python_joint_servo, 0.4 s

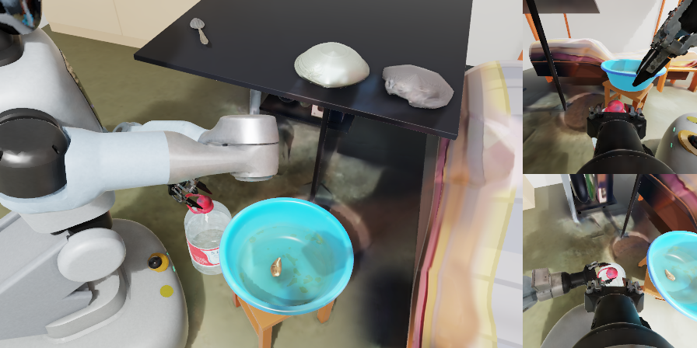R joints -161 -83 88 118 129 18 74, 292 80 447, 41 15 -90, 35 -94 0, 63. L joints 81 -58 -13 -92 -10 -9 26, 339 93 345, 59 -68 -43, -76 -65 0, 65. Camera 95 -718 1339, 33 60 -72, 88 -48 1
right.servo_j([-2.803, -1.450, 1.528, 2.051, 2.245, 0.315, 1.300])
right.gripper.move(0.063)
left.servo_j([1.420, -1.020, -0.221, -1.599, -0.180, -0.154, 0.447])
left.gripper.move(0.065)

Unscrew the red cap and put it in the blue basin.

right.gripper.move(0.062)
left.servo_j([1.433, -1.022, -0.228, -1.549, -0.205, -0.270, 0.466])
left.gripper.move(0.103)
